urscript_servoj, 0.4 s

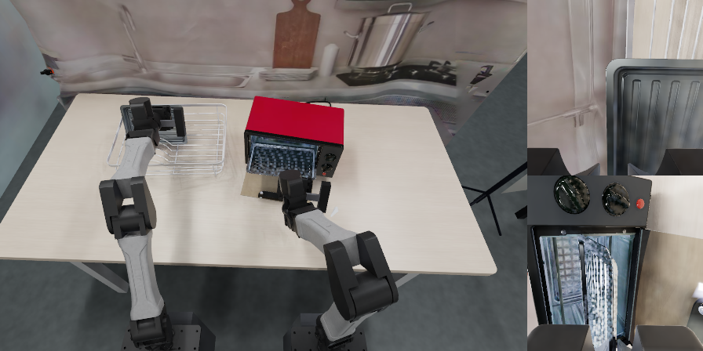R joints 18 95 49 15 24 102, 459 -100 127, 88 -14 -46, -46 4 -89, 7. L joints 10 138 121 -6 6 93, 682 366 175, 92 5 -40, -40 -2 -92, 30. Camera -80 -25 892, 57 -2 -82, 1 -100 3
servoj([0.3203, 1.6524, 0.8565, 0.2701, 0.4249, 1.7761]) # right
rq_move(231) # right
servoj([0.1687, 2.4160, 2.1055, -0.1025, 0.1056, 1.6156]) # left
rq_move(153) # left

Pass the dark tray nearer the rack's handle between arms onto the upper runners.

servoj([0.2924, 1.6973, 0.9070, 0.3112, 0.3799, 1.7489]) # right
rq_move(255) # right
